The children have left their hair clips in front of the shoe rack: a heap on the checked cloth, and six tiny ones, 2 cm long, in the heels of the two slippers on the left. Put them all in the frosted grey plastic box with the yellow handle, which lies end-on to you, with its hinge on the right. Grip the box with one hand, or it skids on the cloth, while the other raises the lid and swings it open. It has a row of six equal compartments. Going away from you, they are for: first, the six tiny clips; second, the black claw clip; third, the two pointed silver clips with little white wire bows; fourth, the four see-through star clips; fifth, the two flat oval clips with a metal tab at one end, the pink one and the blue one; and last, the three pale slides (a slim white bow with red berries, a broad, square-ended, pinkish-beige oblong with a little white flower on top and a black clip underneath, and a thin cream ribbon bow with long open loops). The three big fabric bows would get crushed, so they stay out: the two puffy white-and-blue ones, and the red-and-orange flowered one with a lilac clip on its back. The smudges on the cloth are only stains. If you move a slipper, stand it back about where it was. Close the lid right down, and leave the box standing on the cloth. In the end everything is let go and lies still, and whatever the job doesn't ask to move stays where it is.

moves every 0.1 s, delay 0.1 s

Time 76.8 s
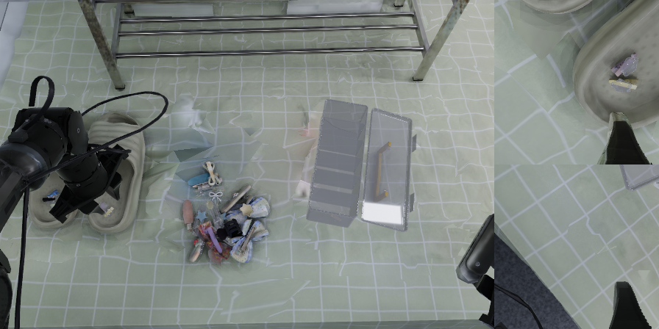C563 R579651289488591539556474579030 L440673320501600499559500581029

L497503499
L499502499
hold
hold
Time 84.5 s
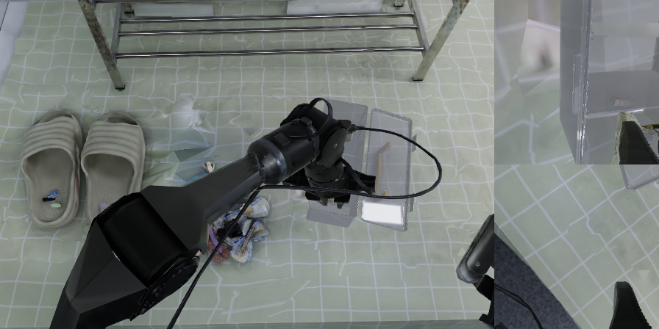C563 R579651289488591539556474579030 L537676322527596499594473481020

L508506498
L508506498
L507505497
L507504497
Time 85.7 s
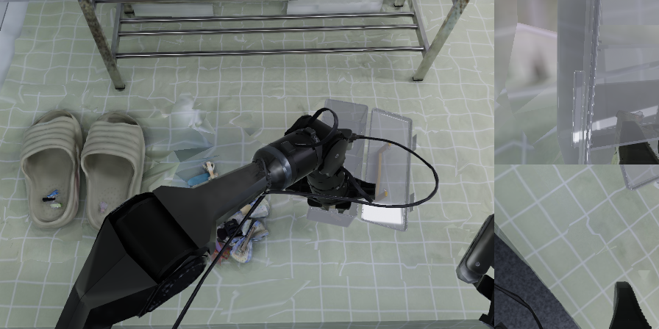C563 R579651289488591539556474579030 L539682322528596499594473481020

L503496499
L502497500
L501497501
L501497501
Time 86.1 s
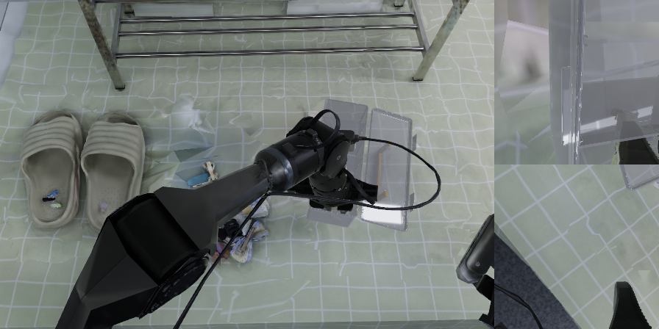C563 R579651289488591539556474579030 L540682321528596499594472480020

L501497501
L501497501
L501497501
L500498501
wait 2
L500499500500500500514
L500499500500500500509
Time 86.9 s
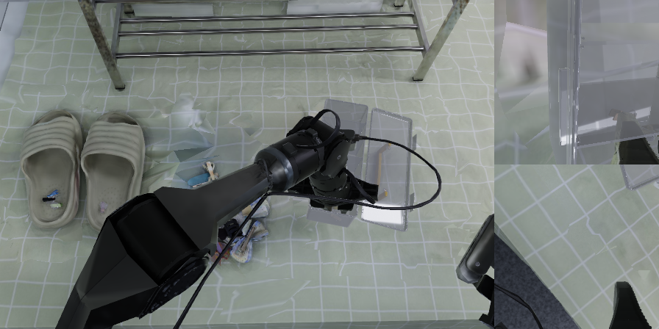C563 R579651289488591539556474579030 L540681322528596499594472480023

hold
hold
hold
hold
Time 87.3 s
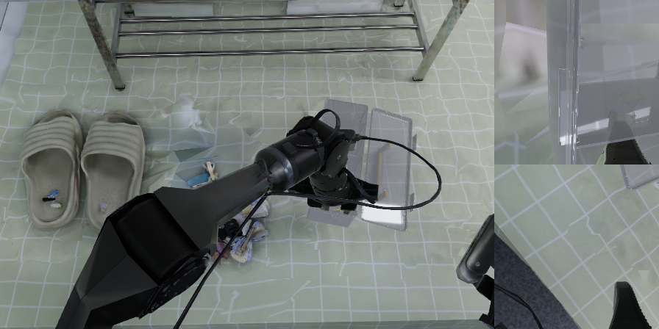C563 R579651289488591539556474579030 L540681322528596499594472480030

hold
L495487500
L491474500
L485464501
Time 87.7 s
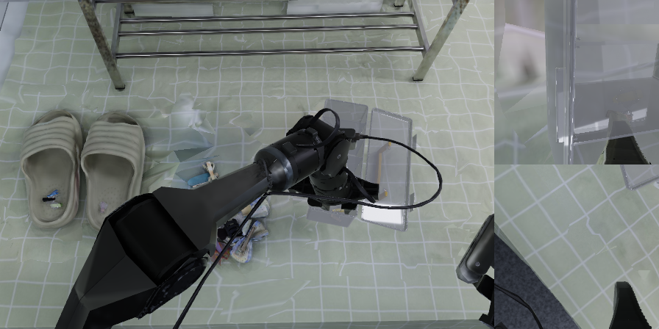C563 R579651289488591539556474579030 L540679322529596499594471480030

L480462502
L470474509500498503500
L463487515500497505500
L457497518500496506500
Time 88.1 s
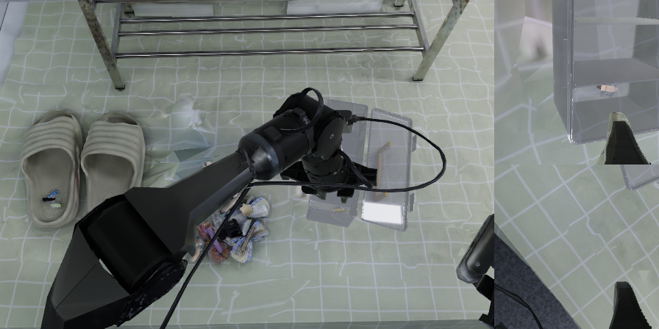C563 R579651289488591539556474579030 L535667323530595500593470480030

L453504518500496507500
L451506516500496507500
L451505515500496507500
L451505513499496507500
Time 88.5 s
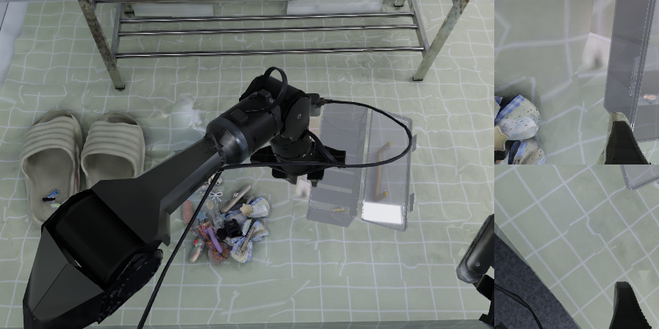C563 R579651289488591539556474579030 L522666329526596502595474485030

L451504512499496507500
L451505509499496507500
L450505508499496507500
L450505505499496507500
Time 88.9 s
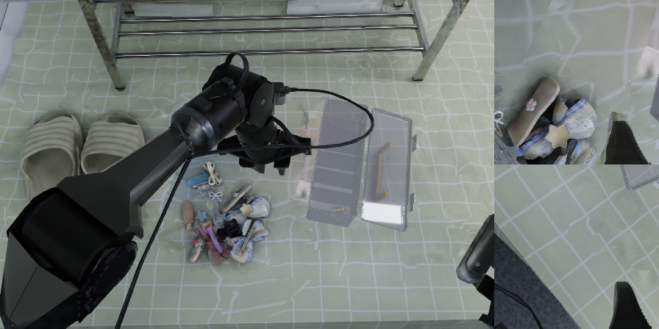C563 R579651289488591539556474579030 L509665333522597504597478489030

L449504504498496507500
L449505502498496507500
L449505500498496507500
L449505497497496507500
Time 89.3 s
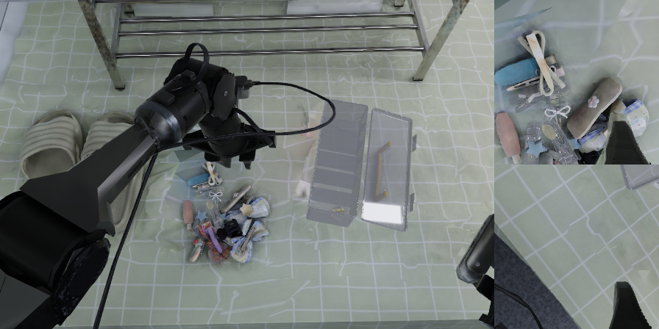C563 R579651289488591539556474579030 L495664335518598505598483494030

L450505496497496507500
L450505494497496507500
L449505491497496507500
L450506489496496506500
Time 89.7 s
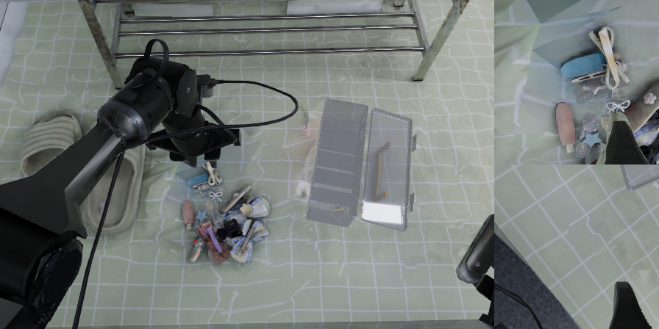C563 R579651289488591539556474579030 L480664335513599505599487499030

L450506487496496506500
L451506485496496506500
L452505483496496506500
L453505481495496506500
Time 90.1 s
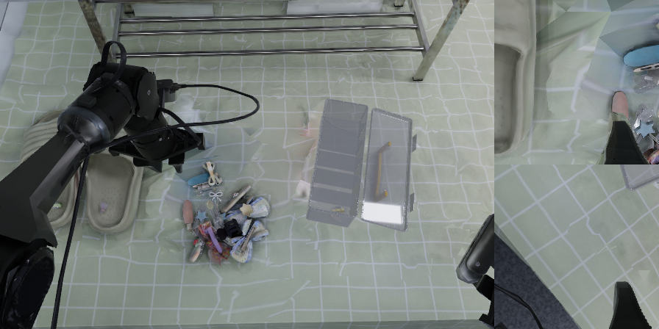C563 R579651289488591539556474579030 L466664333508600504600492504030

L453506479495496506500
L454509478494496506500
L454511478495496505500
L458515481495497504500
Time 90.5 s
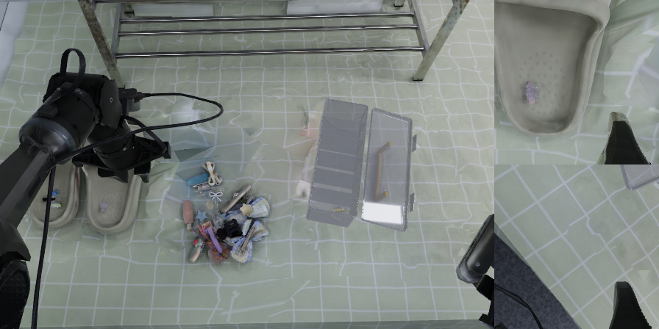C563 R579651289488591539556474579030 L452665328504600502599496509030

L464517485496498504500
L470517490497499503500
L480513494
L483512496
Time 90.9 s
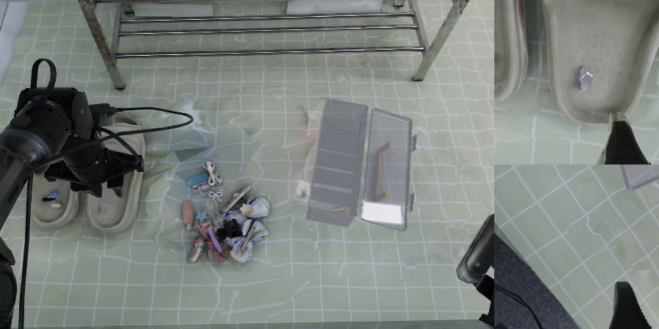C563 R579651289488591539556474579030 L442668323502600498599499512030

L485513496
L485513496
L487513496
L488513496
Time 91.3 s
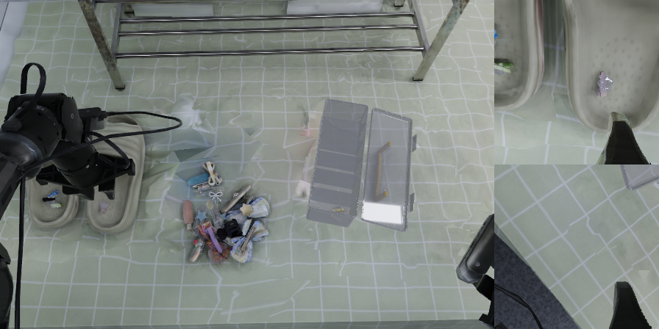C563 R579651289488591539556474579030 L439670323501600499599499512030

L488513496
L488513496
L489514495497499501500
L492513495497499501500
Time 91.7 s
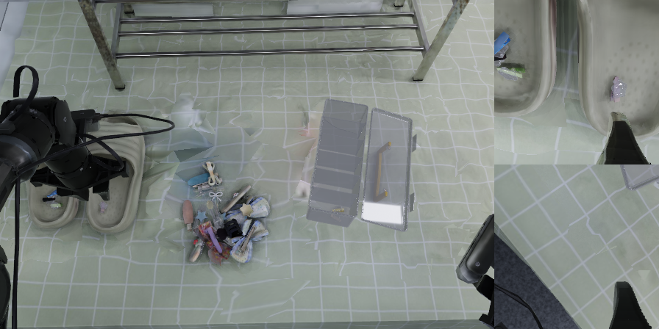C563 R579651289488591539556474579030 L436671323501600500599499512030

L494511495497500501500
L495510495497500501500
L495510495497500501500
L495509496497499501500
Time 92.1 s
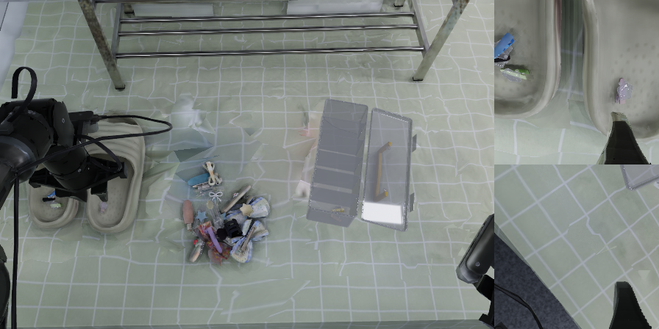C563 R579651289488591539556474579030 L436672323501600500599499512030

L496509496497499501500
L496507496
L498505497
L498502499
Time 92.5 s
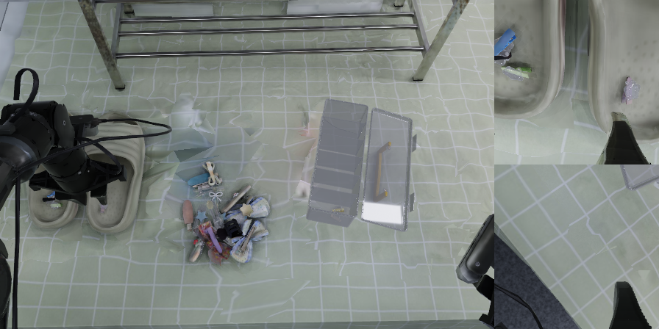C563 R579651289488591539556474579030 L435674322501600498599500512030

hold
hold
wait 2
L501503501500499500495
L502506502500497500495
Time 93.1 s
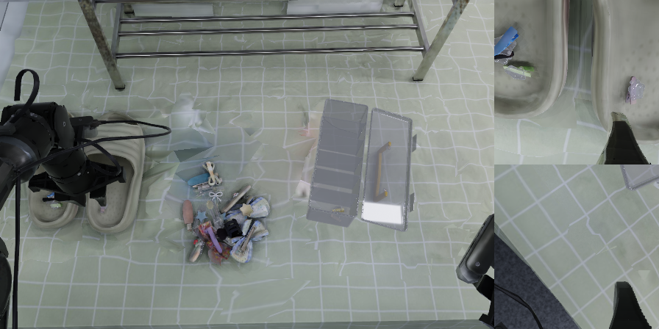C563 R579651289488591539556474579030 L434674322500600497599500512029

L502508502500496500500
L503509502500495500500
L503509502500495500500
L503508502500496500500
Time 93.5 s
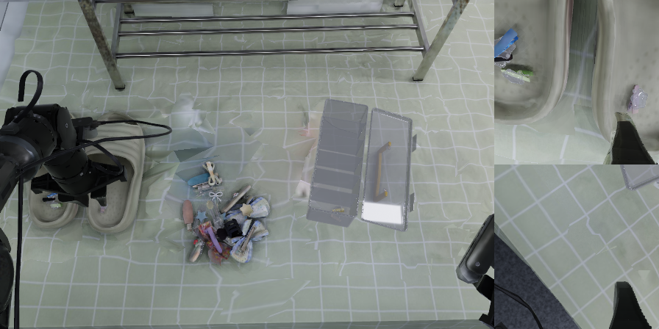C563 R579651289488591539556474579030 L434677323500600497599500517025

L503508501
L503509500
L503509499
L503510499
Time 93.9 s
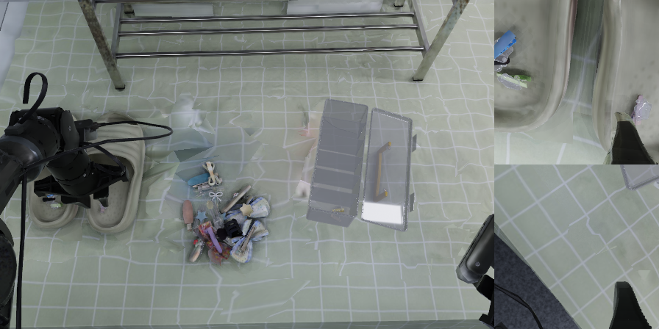C563 R579651289488591539556474579030 L434679323500600497598500520025

L503510499
L503510500
L503508500
L503508500
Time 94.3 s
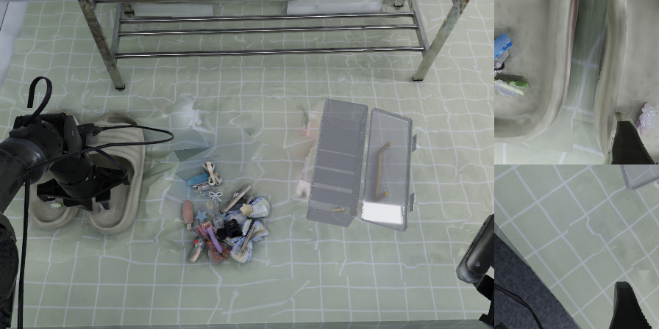C563 R579651289488591539556474579030 L434682323500600497598500520025

L503509500
L500500500
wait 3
L504501500500500500495
L507500500500500500495
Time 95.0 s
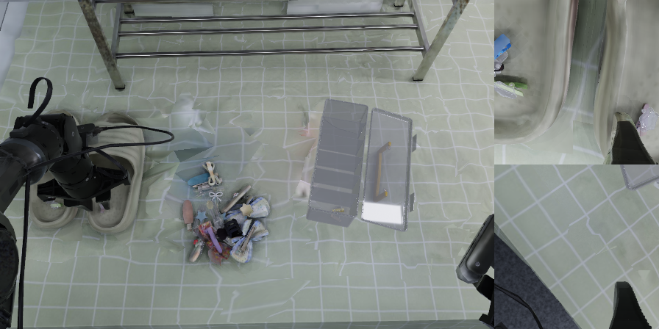C563 R579651289488591539556474579030 L434682323500600498598500520024

L507503500
L506506500
L504506500
L503506500
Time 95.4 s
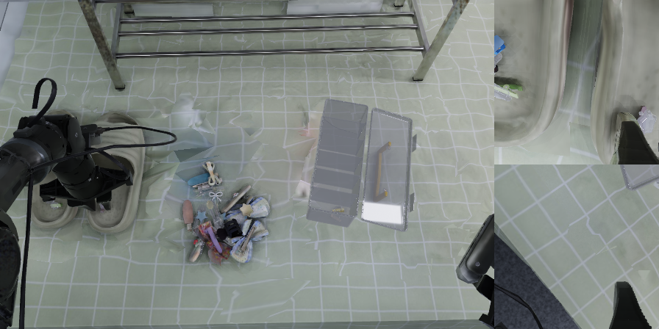C563 R579651289488591539556474579030 L435683323500600498598501520021

L503505499
L503505499
L503505499
L503505498
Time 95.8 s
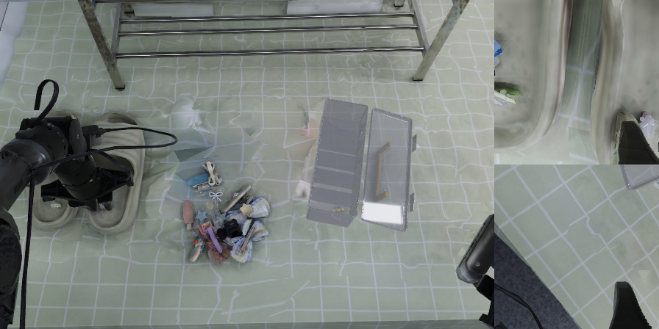C563 R579651289488591539556474579030 L435684323500600498598501520021

L502504498
L502504498499500499495
L502504498499500499495
L503503498499500500492
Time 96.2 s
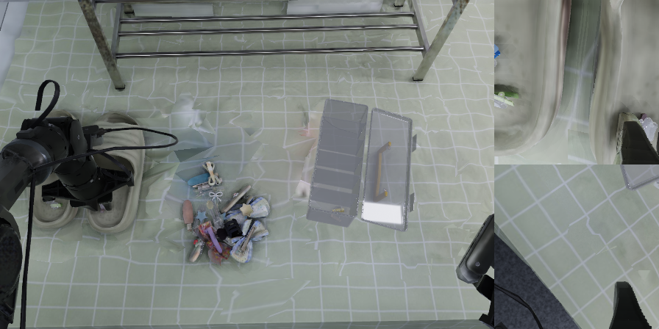C563 R579651289488591539556474579030 L435684324500600498598501520018

L503502498499500500493
L502501498499500500495
L501500499499500500495
L501500499499500500495
